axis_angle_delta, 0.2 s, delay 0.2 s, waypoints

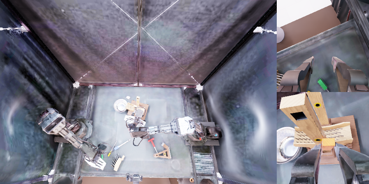R 122 8 146, 79 -10 -61, -27 -94 -20, 19. L -250 293 65, -32 13 -94, 41 91 -1, 35. Camera -165 3 1142, 42 -1 -91, 1 -100 1

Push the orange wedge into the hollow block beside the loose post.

right position: 0.2 0.7 -0.9; rotation: 0.26 -0.96 -0.09 1.5; gripper: 0.6
left position: -0.1 0.0 -0.1; rotation: -0.63 0.42 -0.66 0.2; gripper: 3.6
